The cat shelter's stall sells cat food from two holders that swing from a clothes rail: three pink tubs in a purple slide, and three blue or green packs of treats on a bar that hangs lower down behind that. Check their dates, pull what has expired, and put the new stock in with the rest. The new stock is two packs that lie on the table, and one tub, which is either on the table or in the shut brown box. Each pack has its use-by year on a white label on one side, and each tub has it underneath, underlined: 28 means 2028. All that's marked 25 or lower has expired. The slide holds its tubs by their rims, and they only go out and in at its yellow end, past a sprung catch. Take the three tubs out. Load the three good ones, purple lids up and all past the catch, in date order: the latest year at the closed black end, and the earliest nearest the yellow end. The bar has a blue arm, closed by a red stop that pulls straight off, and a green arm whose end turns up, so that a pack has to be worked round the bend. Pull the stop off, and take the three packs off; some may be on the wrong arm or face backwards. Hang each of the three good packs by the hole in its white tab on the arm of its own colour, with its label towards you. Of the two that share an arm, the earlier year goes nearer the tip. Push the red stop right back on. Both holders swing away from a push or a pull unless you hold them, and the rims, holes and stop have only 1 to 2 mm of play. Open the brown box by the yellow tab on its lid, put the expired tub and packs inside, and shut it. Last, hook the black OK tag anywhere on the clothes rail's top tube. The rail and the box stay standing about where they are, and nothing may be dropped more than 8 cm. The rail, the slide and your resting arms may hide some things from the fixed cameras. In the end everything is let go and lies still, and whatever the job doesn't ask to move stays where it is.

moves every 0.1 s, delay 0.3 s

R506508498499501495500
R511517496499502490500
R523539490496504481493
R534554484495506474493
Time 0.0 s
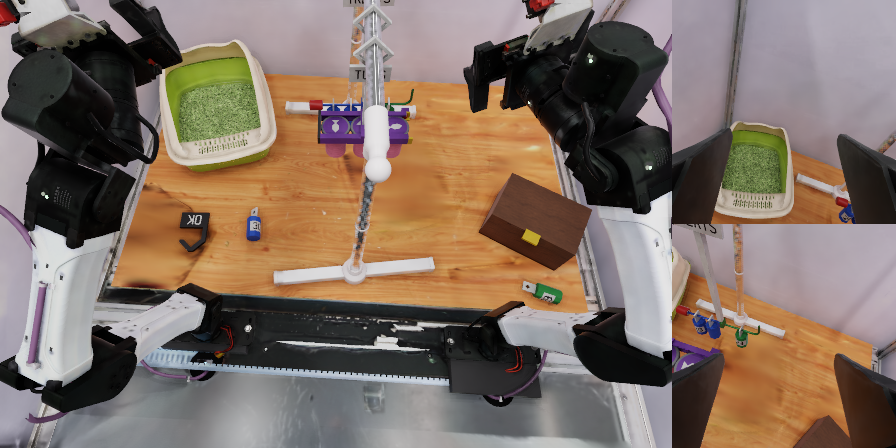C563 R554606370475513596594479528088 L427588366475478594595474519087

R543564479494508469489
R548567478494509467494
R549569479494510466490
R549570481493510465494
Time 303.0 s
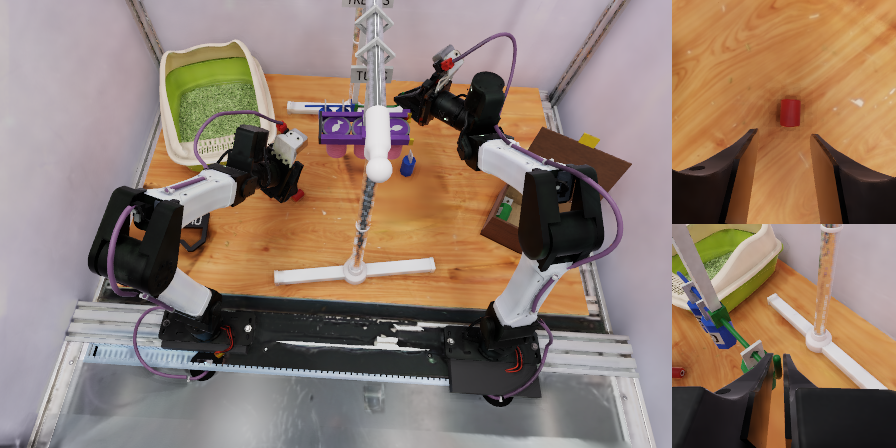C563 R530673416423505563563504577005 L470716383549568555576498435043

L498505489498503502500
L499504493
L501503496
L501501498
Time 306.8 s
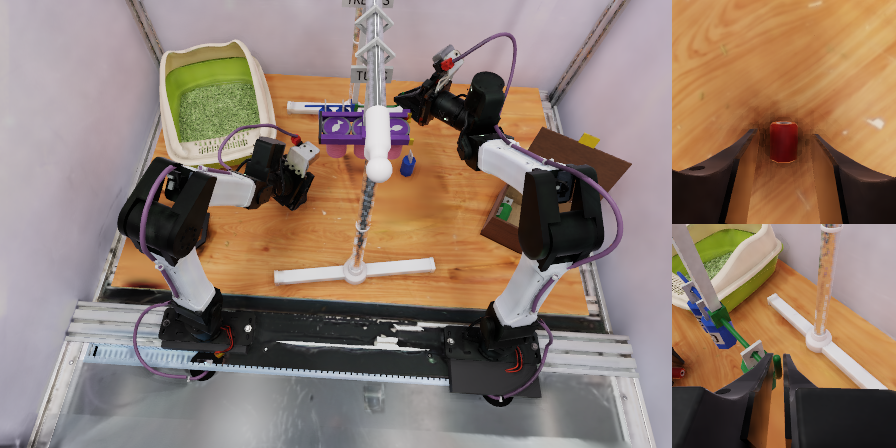C563 R530673416423505563563504577005 L475731386548570552575498433043

L500501499499500500487
L500501499499500500487
L500501499500500500487
L499495497499501501490
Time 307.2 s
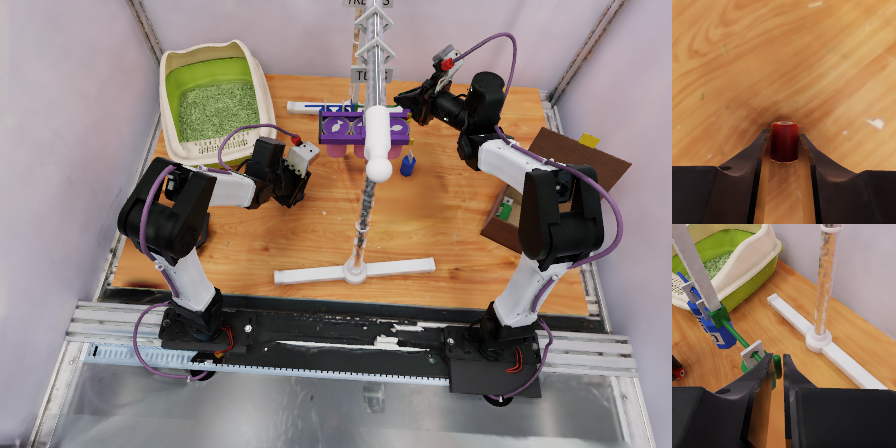C563 R530673416423505563563504577005 L475731386548570552575498433021

L499491496499502502490
L500475505507508504490
L502460515517513505490
L503449529531520508490
L505445539540525511490
L503447541545527514490
L502448541547526515490
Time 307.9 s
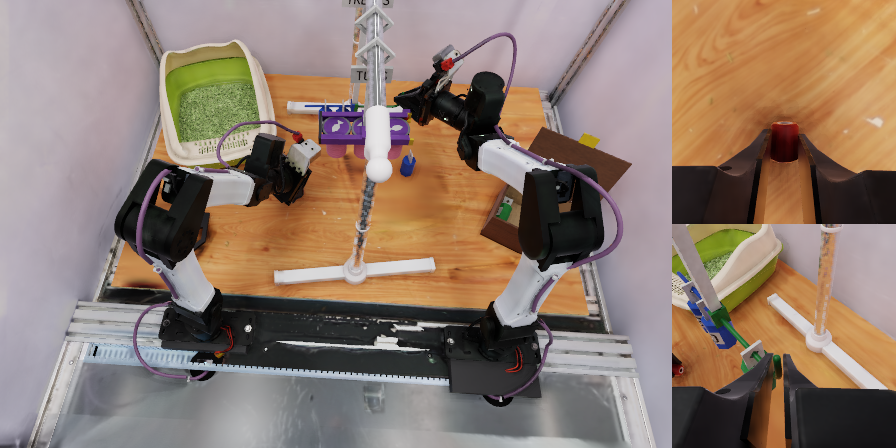C563 R530673416423505563563504577005 L475724389550567555570507429021

L501445537549525517490
L501444532550524519490
L500445524550521521490
L499443520550519522490
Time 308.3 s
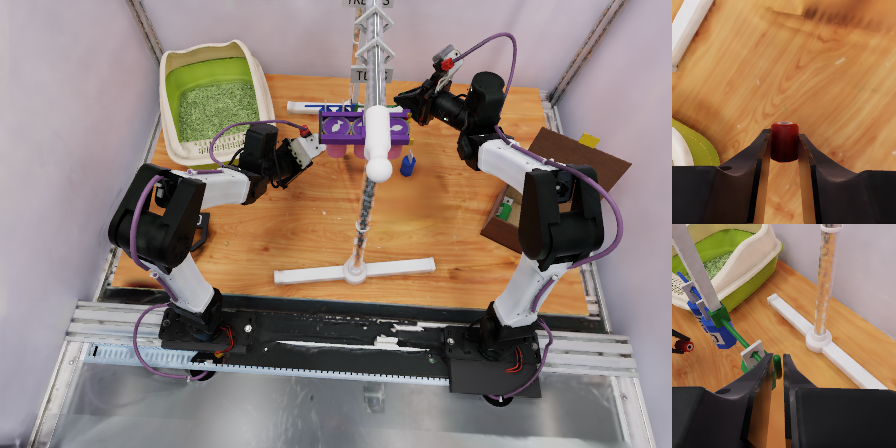C563 R530673416423505563563504577005 L476712401556549566550544425021

L498441515551517524490
L497438512552515524490
L496440506550512525490
L496442501549510524490
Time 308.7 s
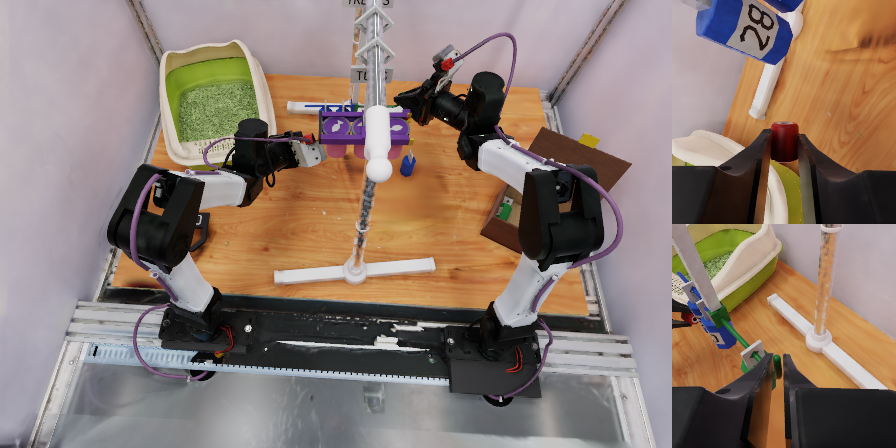C563 R530673416423505563563504577005 L475699410562529573527579445021

L497457497537507519490
L496471496527505514490
L497484495516503509490
L498493495509502506490
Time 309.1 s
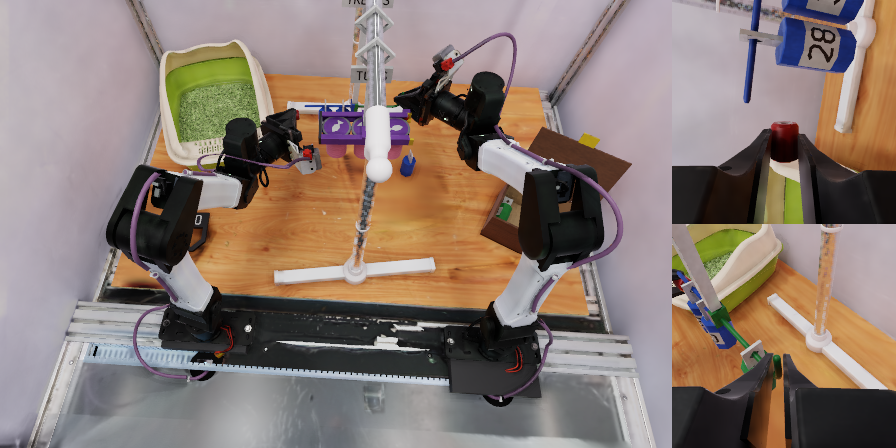C563 R530673416423505563563504577005 L474685413565512575507597478021

L499499495505501504490
L499501495503501503490
L499502495502501502490
L499503496
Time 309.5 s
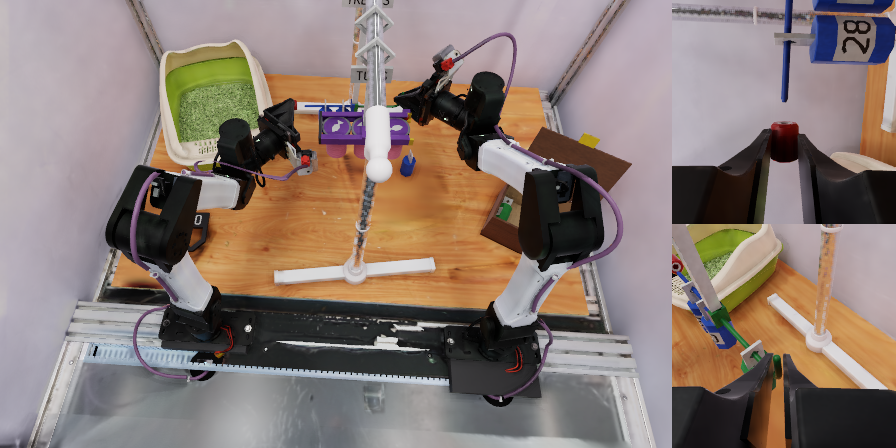C563 R530673416423505563563504577005 L473678413566504575499600495021

L499502496
L499500498
L499499499
L499498500
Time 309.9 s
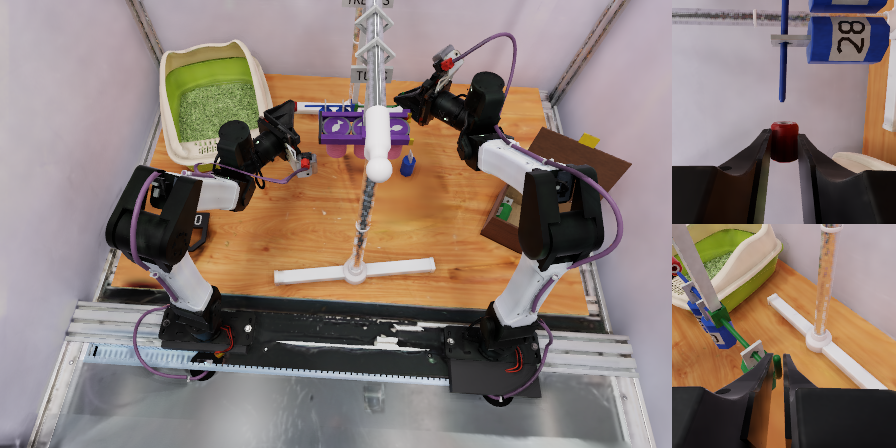C563 R530673416423505563563504577005 L473679412567504575498600496021

L499498500
hold
hold
hold
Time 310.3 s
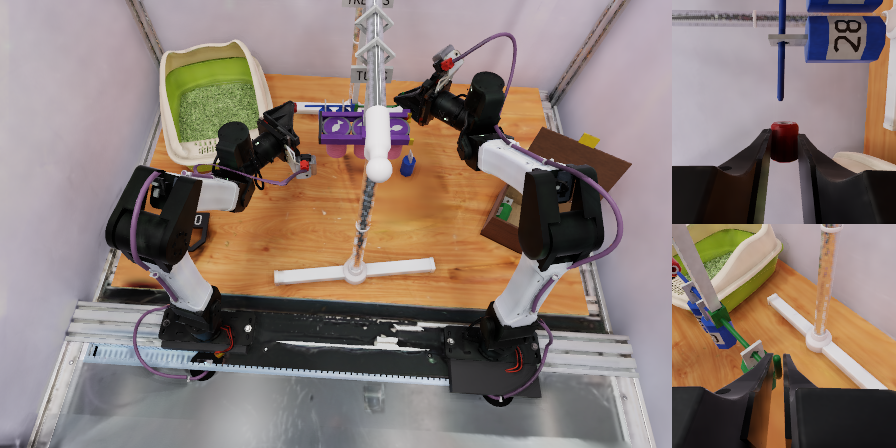C563 R530673416423505563563504577005 L473679412567504574497600497021

L500499501500499500490
L500499501500498501490
L503498502500497501490
L506498503500496501490
L508497503500497501490
L511496502
L508496503
L505496504
L503495504
L503494504
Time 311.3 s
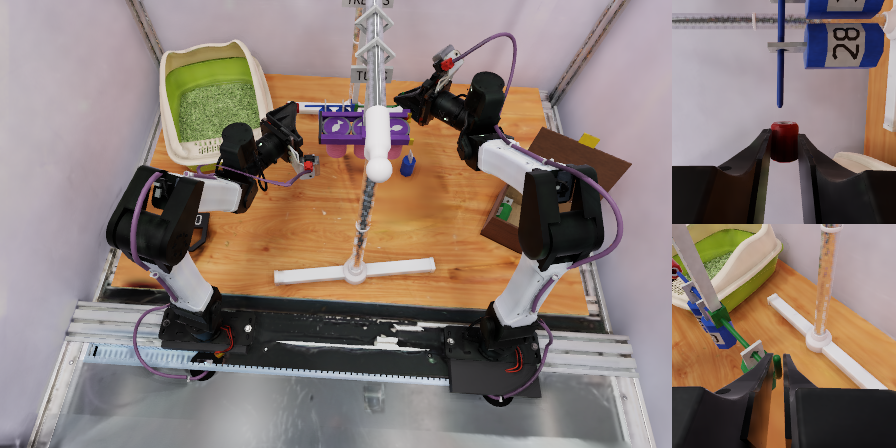C563 R530673416423505563563504577005 L475680412566505575496600497021

L503494504
L503494504
L503494503
L502497502
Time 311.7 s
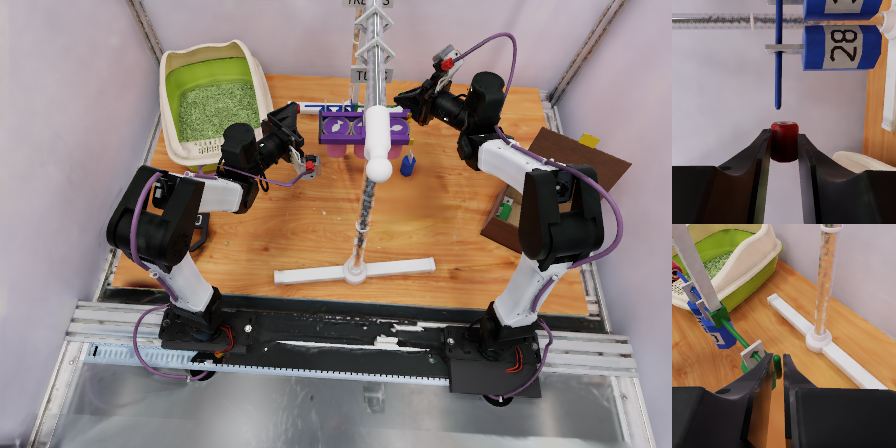C563 R530673416423505563563504577005 L475680412565505576496600496021

hold
hold
hold
hold
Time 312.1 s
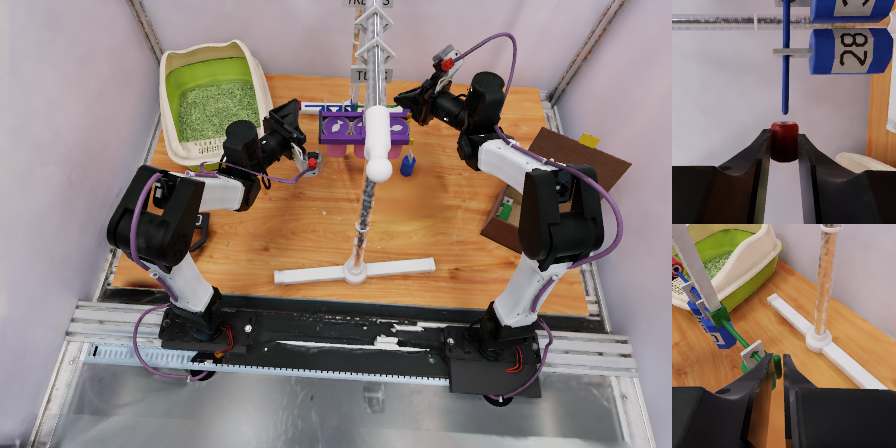C563 R530673416423505563563504577005 L476679413565505576496600497021

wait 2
L501499500
L503499500
L505499501500499500490
L508500501
L509501501
L507503501
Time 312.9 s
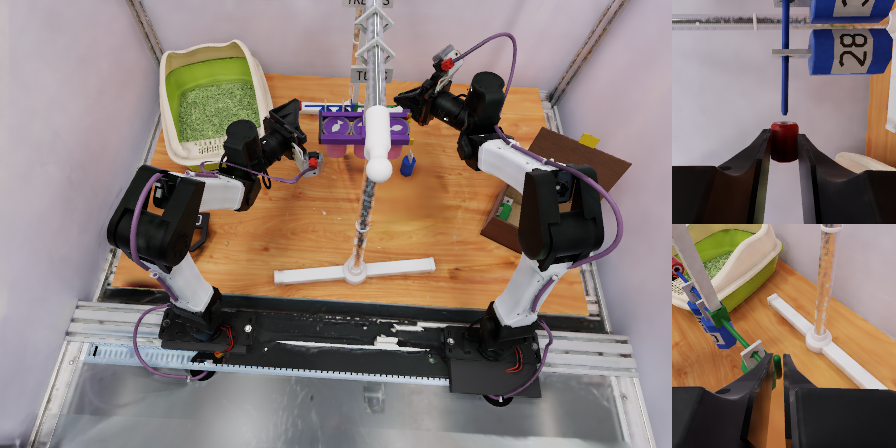C563 R530673416423505563563504577005 L476678413565505576496600497022

L507504501
L507505500
L507505500
L507505499499503500490
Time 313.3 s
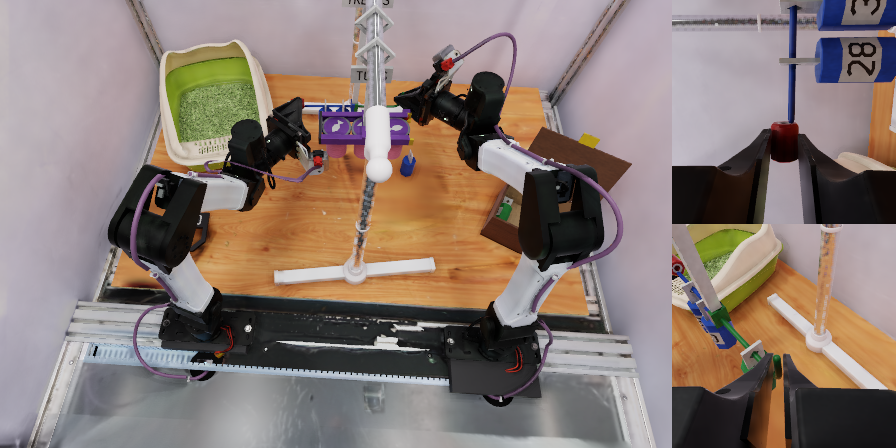C563 R530673416423505563563504577005 L477677413562504578496600497022

L507505499499503500490
L507505499499504500490
L507505499499503500490
L507505499499503500490
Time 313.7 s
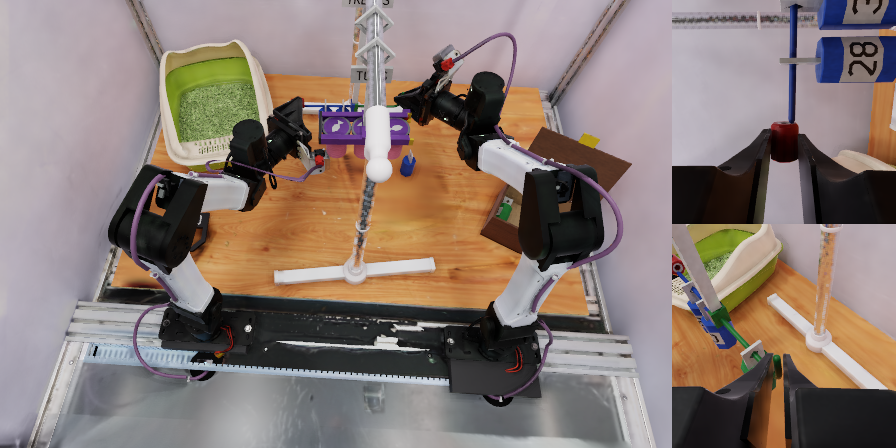C563 R530673417423505563563504577005 L477677414561504579496600497022

L506505499499503500490
L506504498499503500490
L506504498499503500490
L505504497499503500490
L505504497499503500490
L505503497499503500490
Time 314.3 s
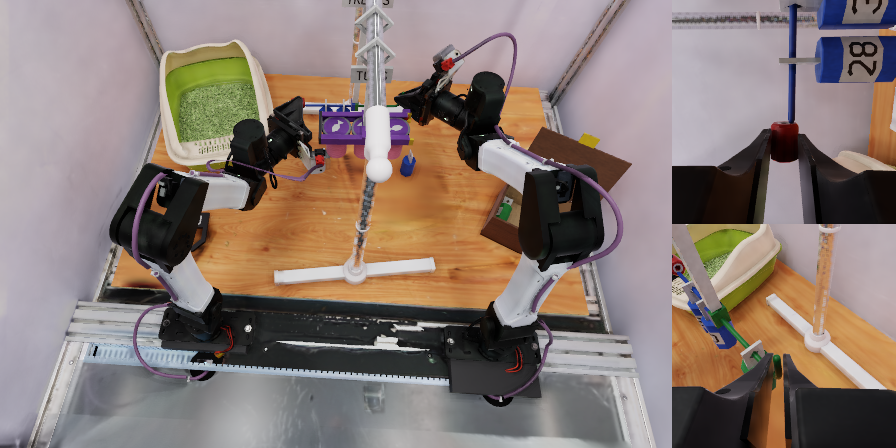C563 R530673417423505564564504577005 L477677414561504579496600497022

L505503497499503500490
L505503497499503500490
L505503497
L504503497
L503502498
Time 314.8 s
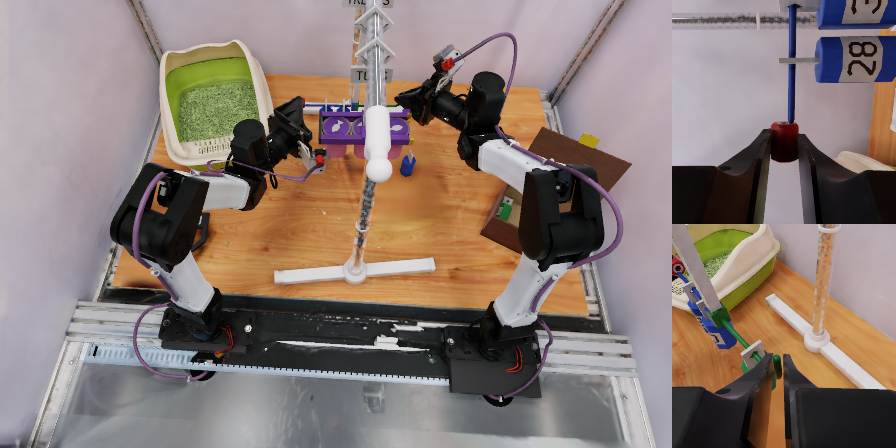C563 R530673417423505564564504577005 L478678414562504579496600498022

L503502498
L502502498
L502502498
L502501498
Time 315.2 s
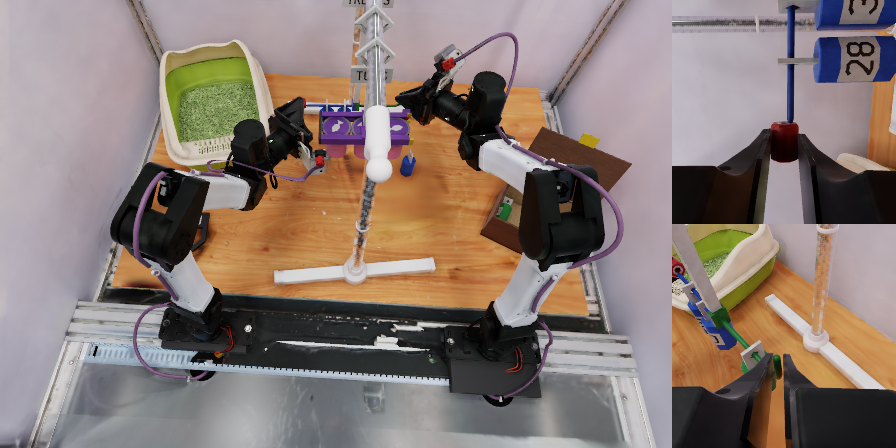C563 R531673417423505564564504577006 L478678414562504578496600497022

L502502498
L502501498
L502502498
L501501498
L501501499
L501501499
R499502500 L501501499
R499501500 L501501499
R499501500 L501501498
L500501498
R499501500 L497501498
R498502500 L494500498
R500501501 L482498504501495500490
R500501502 L477499506500493500490
R501501502 L475499508500491500490
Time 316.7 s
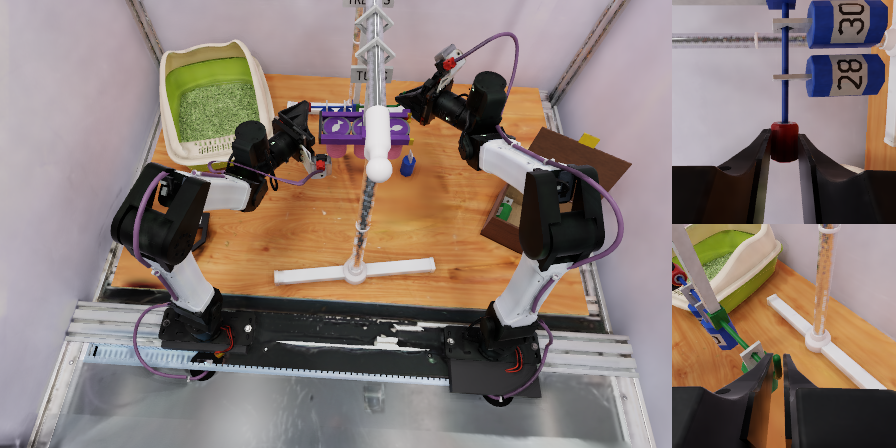C563 R531673416422505563563505578006 L482679411568505573496600497022

R501501502 L475499509500490500490
R501501502 L475499509500490500490
R501501502 L475499509500489500490
R501501502 L475499509500489500490
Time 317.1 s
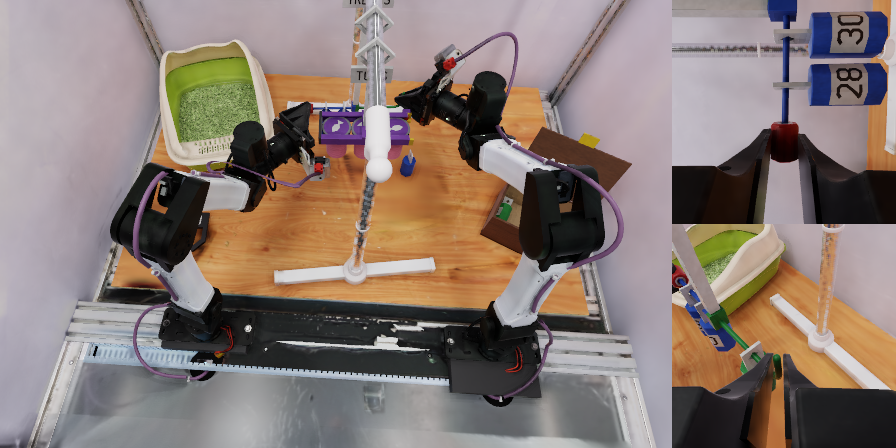C563 R530673416422505562562505578006 L482678411570504571496600498022

R501501502 L475499509500489500490
R501501502 L477499509500490500490
R502500502 L479500509500490501490
R503500503 L481500509499491501490
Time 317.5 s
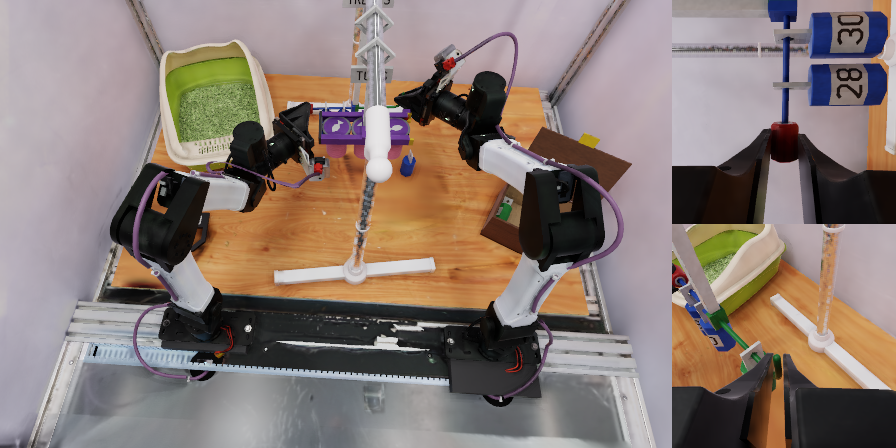C563 R530673416422505562562506578006 L482678410570504571496600498022

R504500503 L483501509499491501490
R504499503 L484501508499491501490
R504499502 L486501508500492500490
R503499501 L487501508500492500490
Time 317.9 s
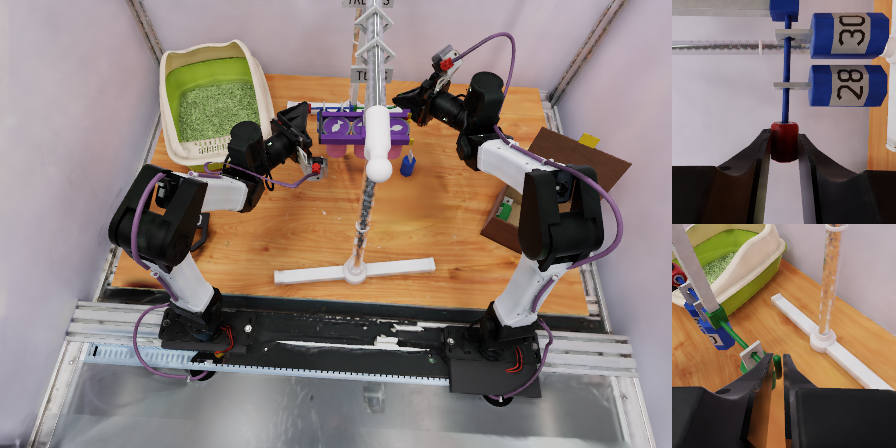C563 R529673416422505562563506578005 L481678410570504571496600498022

R502499501 L491501506500494500490
L501498501
L509495498502503500490
L511494497502504499490
